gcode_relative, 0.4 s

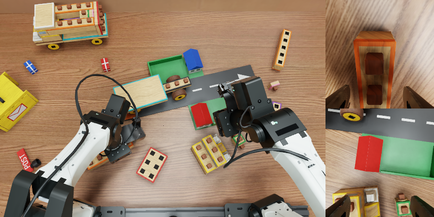R 268 -147 170, 39 16 -91, 36 -93 -1, 61. L 209 177 41, -1 1 -100, -87 -49 1, 55. Camera 31 40 899, 34 -1 -94, -2 -100 0

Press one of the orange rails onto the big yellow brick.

T1 G91 G1 X0.0 Y0.0 Z0.0 A0.0 B0.0 C0.0 S61.3
T2 G91 G1 X0.0 Y-0.1 Z-9.9 A0.0 B0.1 C0.0 S56.0
